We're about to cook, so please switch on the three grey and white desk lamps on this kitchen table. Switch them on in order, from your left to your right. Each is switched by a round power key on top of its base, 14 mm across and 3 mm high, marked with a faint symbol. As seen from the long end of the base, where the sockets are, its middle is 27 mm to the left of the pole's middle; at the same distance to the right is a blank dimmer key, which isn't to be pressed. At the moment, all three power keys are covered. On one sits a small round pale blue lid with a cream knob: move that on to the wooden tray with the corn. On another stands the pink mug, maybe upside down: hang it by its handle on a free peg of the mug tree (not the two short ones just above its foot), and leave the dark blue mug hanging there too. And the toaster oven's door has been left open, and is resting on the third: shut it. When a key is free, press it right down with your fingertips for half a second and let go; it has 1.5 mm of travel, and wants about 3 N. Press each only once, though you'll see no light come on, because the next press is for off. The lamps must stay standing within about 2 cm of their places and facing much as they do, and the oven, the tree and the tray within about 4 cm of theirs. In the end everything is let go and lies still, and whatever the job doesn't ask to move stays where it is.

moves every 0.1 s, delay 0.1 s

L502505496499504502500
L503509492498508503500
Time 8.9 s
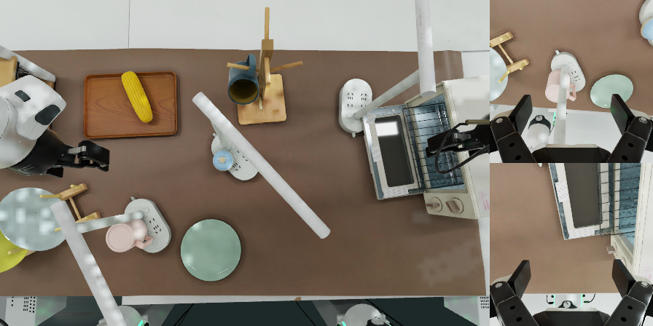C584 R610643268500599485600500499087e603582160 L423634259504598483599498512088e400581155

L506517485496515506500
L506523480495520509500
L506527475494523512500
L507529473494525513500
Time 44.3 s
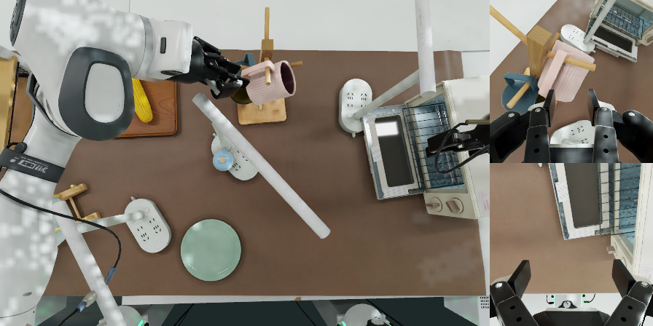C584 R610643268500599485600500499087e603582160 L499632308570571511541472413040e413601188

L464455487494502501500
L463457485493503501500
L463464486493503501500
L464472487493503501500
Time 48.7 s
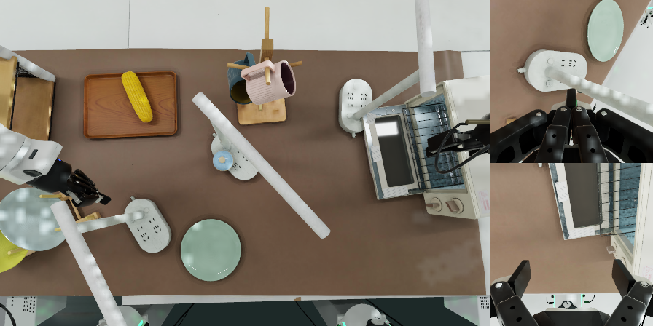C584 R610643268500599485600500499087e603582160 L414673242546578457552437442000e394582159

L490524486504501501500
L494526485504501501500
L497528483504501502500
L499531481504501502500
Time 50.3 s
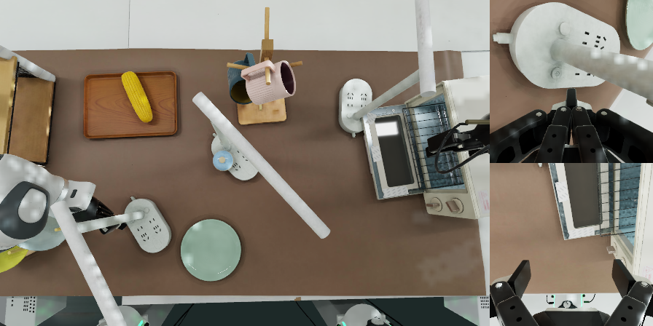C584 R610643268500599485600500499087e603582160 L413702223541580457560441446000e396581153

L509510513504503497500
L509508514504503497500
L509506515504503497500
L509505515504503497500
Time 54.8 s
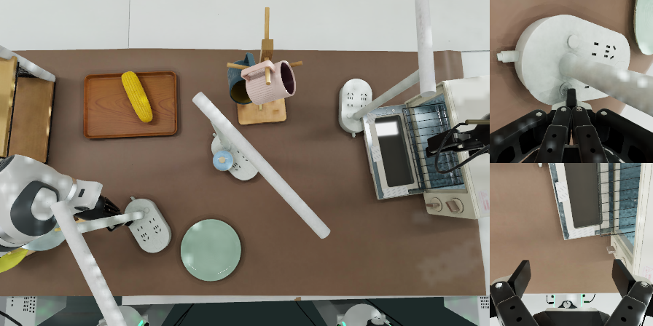C584 R610643268500599485600500499087e603582160 L415707225542581459557441443000e396581156

L501504502
L501495503
L498484506
L494473509499499502500
L487463523497494506500
L481457536495490510500
L485460543494487515514
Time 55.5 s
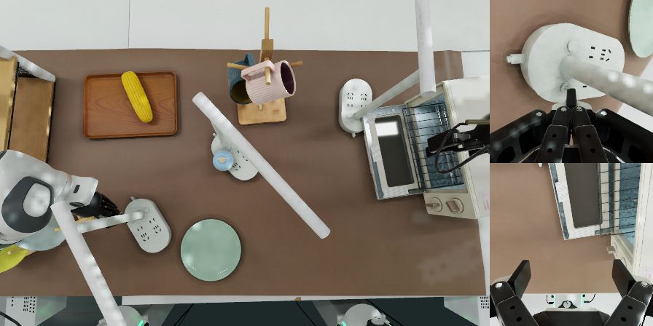C584 R610643268500599485600500499087e603582160 L414702229543581460559441444000e395582156

L491468546493487518506
L497480541492489518505
L505487541492489518506
L510491542492488519510
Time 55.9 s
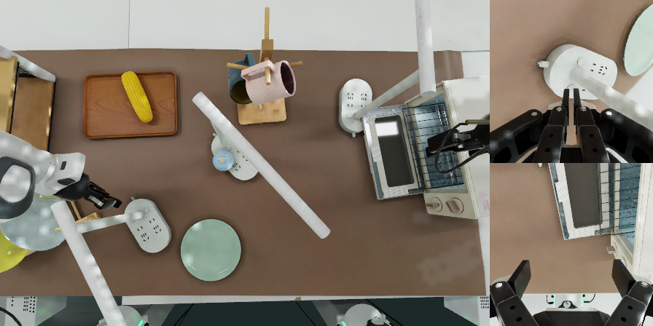C584 R610643268500599485600500499087e603582160 L412692240540584464571447454007e395582157

L510492537492490518512
L514491537494489520512
L517490537495487521511
L514491530496489519511
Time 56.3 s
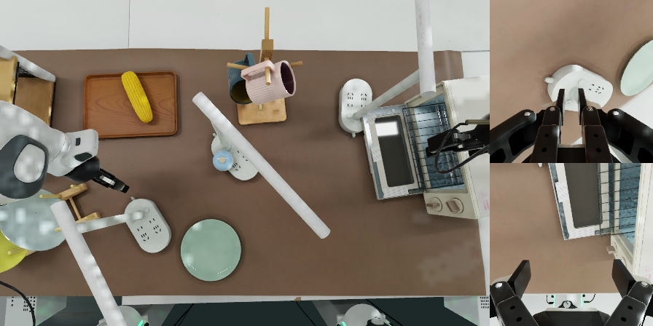C584 R610643268500599485600500499087e603582160 L418690252532588464584456468023e397585165

L520490528498488520513
L523490527500487522512
L518492522500489519512
L523492522503488519513
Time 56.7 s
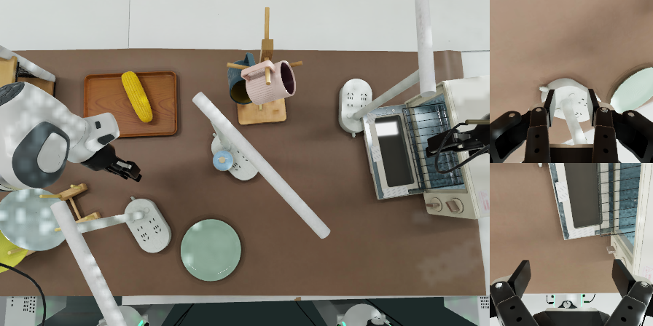C584 R610643268500599485600500499087e603582160 L425687259523591466593469479040e399586169

L527493522505486521511
L519495518505489517511
L526494515507488518513
L529494514510485519512
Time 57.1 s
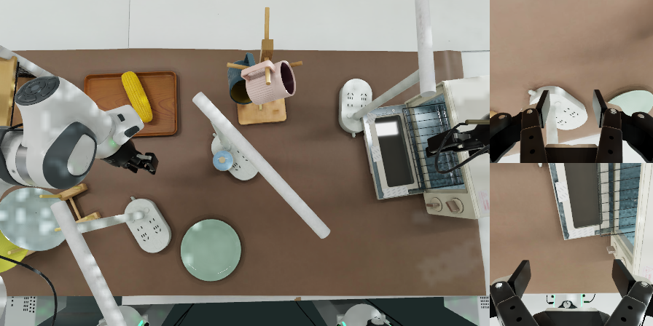C584 R610643268500599485600500499087e603582160 L434685263514595472598483490052e402587169

L535494510514483520523
L540492506516482519513
L541494498519482516522
L537496491521482514513
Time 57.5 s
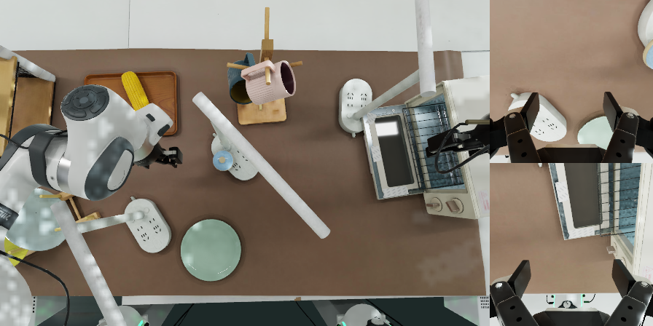C584 R610643268500599485600500499087e603582160 L445685267504598482600496502074e406587169

L533500485523482512512
L531503482524483510500
L531506485524484507500
L533508489523485506500
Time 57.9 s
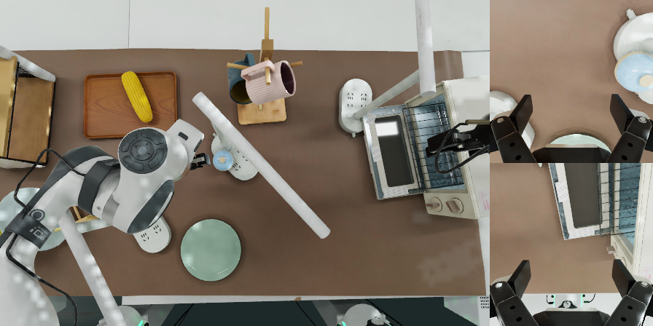C584 R610643268500599485600500499087e603582160 L461686265495600504598504522087e409584162

L526507493519487504500
L527507501517488504500
L528506508516488503500
L530507513515489503500
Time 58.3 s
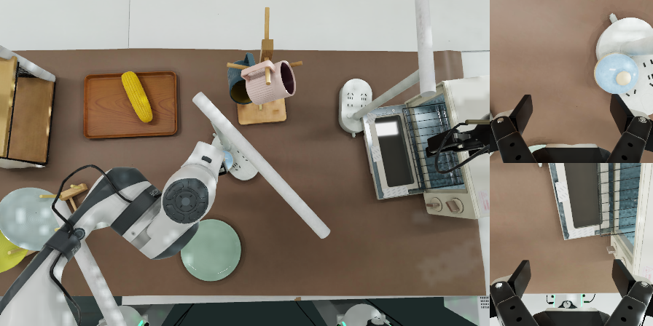C584 R610643268500599485600500499087e603582160 L471690262490597521594502534087e411584159

L530509518513490503500
L527508521510492503500
L523505524508493502500
L519503525507494502500
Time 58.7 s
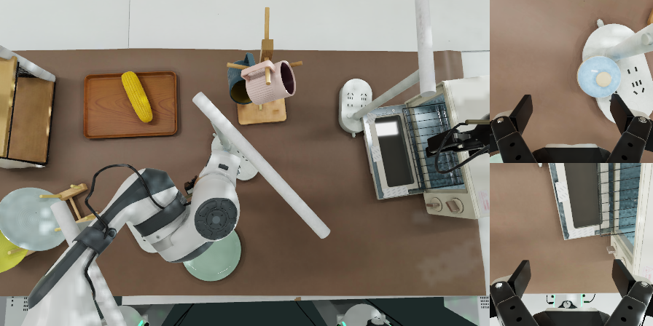C584 R610643268500599485600500499087e603582160 L479693264487595529591500542087e414586162

L515501522506495502500
L512500519506495502500
L509500517505496503500
L507500516505496503500
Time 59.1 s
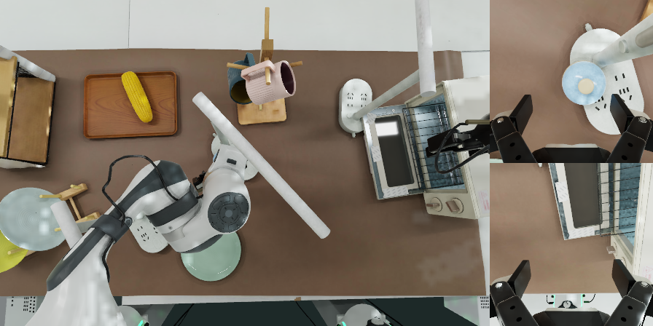C584 R610643268500599485600500499087e603582160 L483695268487594531589498545087e416588167

L506501516505496503500
L505501516505496503500
L504499514505496503500
L503497512505497503500
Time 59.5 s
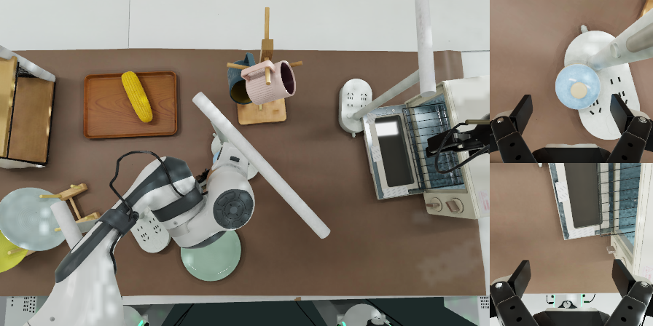C584 R610643268500599485600500499087e603582160 L484697270486594531589498546087e417589169

L502496511504497503500
L502495510504497503500
L501495509504497503500
L501495509504497503500
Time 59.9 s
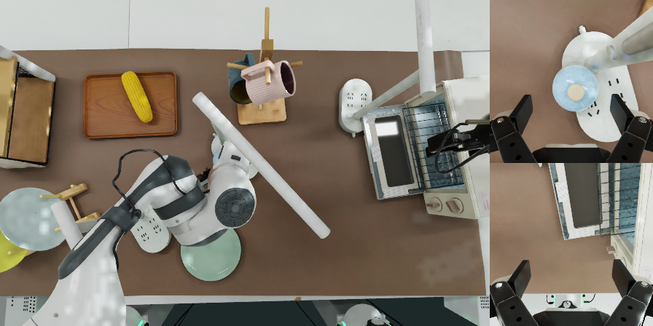C584 R610643268500599485600500499087e603582160 L485697271486594532589498546087e418590170

L502496507503498503500
L501498505502498502500
L501499503
hold
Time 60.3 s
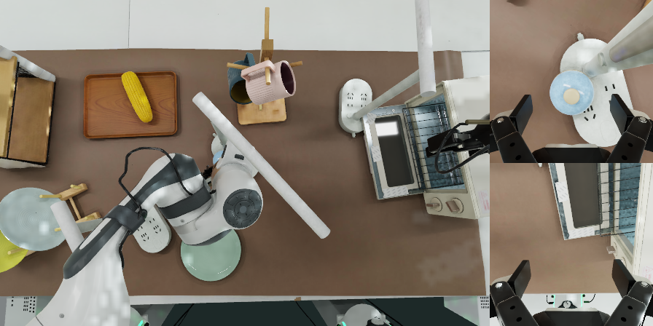C584 R610643268500599485600500499087e603582160 L485696272483592534588499548087e419590170

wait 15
L499505500
L498511501
L498517501
L498521503
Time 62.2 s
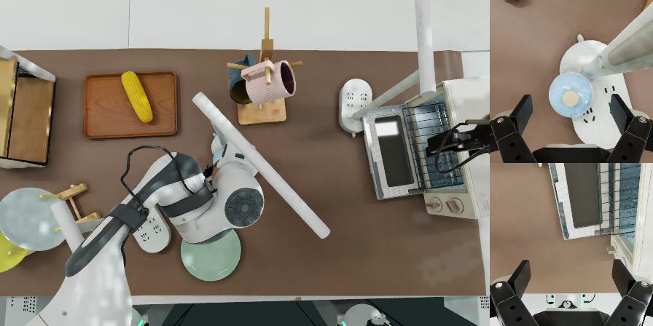C584 R610643268500599485600500499087e603582160 L485697273482592534587499549087e420591171

L499524505
L501526506
L501525507
L502524507
